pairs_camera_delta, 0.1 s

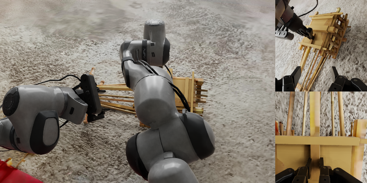R 79 -23 1113, 5 66 75, 16 -74 65, 19. L -120 35 849, 53 3 85, 25 95 -19, 66. Camera 986, 0 -70 -71

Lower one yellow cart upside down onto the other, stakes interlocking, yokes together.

R: position x=+0 y=+9 z=+3 rotation rx=-1.1 ry=+0.0 rz=+0.1 grip=-19 | L: position x=+0 y=+0 z=+0 grip=+1
